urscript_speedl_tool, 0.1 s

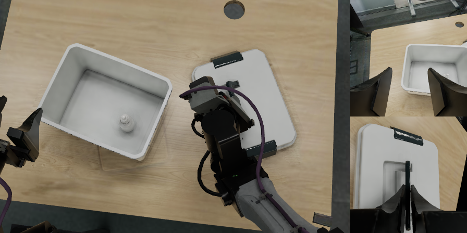R 124 882 242, 5 47 88, 79 -56 25, 8. L -249 652 166, 27 17 95, 96 7 -29, 56. Camera 949, 0 97 23, 100 0 0

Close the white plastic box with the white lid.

speedl(in_tool([-0.006, 0.032, -0.002, 0.42, 0.01, 0.55]), a=5) # right
rq_move(255) # right
speedl(in_tool([0.000, 0.000, 0.000, 0.00, 0.00, 0.00]), a=5) # left
rq_move(89) # left
